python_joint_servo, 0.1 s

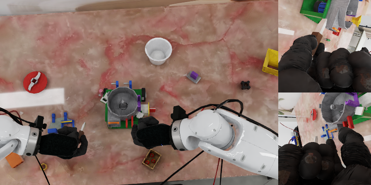R joints -55 -25 34 -130 -124 -35 -26, 333 -51 233, 51 12 -85, 24 -97 1, 23, tips 13 -128 197, 9 -164 196, 8 -122 129, 21 -120 123, 32 -118 111. L joints 11 -19 23 -105 115 -1 55, 329 142 169, 33 -30 -90, -34 -92 19, 9, tips 0 131 184, -4 157 186, -1 122 126, 9 123 120, 18 125 100. Camera 79 -20 1214, 34 -3 -94, -9 -100 0
right.servo_j([-0.959, -0.437, 0.596, -2.267, -2.161, -0.615, -0.452])
right.gripper.move(0.023)
right.move_thumb(0.013, -0.128, 0.197)
right.move_index(0.009, -0.164, 0.196)
right.move_middle(0.008, -0.122, 0.129)
right.move_ring(0.021, -0.120, 0.123)
right.move_little(0.032, -0.118, 0.111)
left.servo_j([0.193, -0.336, 0.406, -1.839, 2.008, -0.025, 0.962])
left.gripper.move(0.009)
left.move_thumb(0.000, 0.131, 0.184)
left.move_index(-0.004, 0.157, 0.186)
left.move_middle(-0.001, 0.122, 0.126)
left.move_ring(0.009, 0.123, 0.120)
left.move_little(0.018, 0.125, 0.100)

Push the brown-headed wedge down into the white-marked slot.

right.gripper.move(0.025)
left.servo_j([0.216, -0.320, 0.387, -1.906, 1.794, -0.124, 0.758])
left.gripper.move(0.000)
left.move_index(-0.005, 0.157, 0.186)
left.move_middle(-0.001, 0.122, 0.125)
